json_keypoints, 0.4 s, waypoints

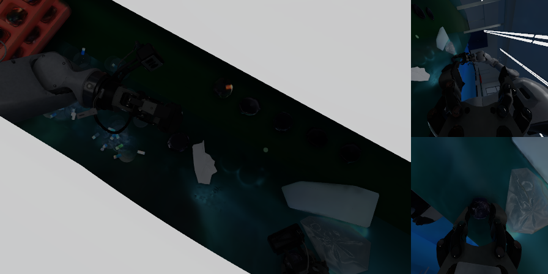R 282 -285 14, 18 25 -95, 81 -59 0, 43. L 393 84 226, 15 -98 12, -16 9 98, 80. Camera 249 -72 933, 20 11 -97, 51 -86 0
{"right": {"points": [261.0, -314.6, 128.1, 256.7, -266.1, 13.9, 308.2, -303.3, 13.8]}, "left": {"points": [374.6, 201.4, 212.0, 384.9, 88.4, 275.4, 400.6, 78.9, 177.0]}}

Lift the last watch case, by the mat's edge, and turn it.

{"right": {"points": [257.6, -319.4, 144.5, 263.4, -265.8, 34.5, 304.3, -293.7, 34.2]}, "left": {"points": [374.8, 202.2, 211.9, 385.0, 89.1, 275.7, 400.9, 79.7, 176.2]}}
